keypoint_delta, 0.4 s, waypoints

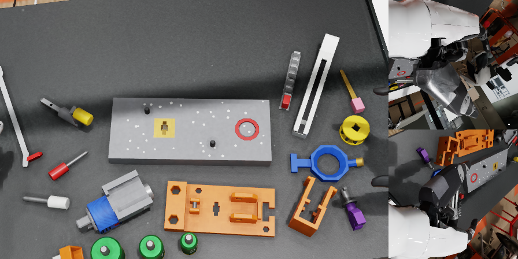R 218 605 247, -91 39 13, 7 -14 99, 95, tips 12 46 184, 1 163 180, -11 82 116, -28 85 117, -46 87 119. L -254 545 289, 39 -54 75, 33 -67 -66, 98, tips 7 -42 186, -2 -161 179, -16 -83 118, -33 -83 117, -51 -87 118. Camera 769, 0 92 39, 100 0 0

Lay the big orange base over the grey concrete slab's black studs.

R525504521501492490500512492 L483472498568545464565525480
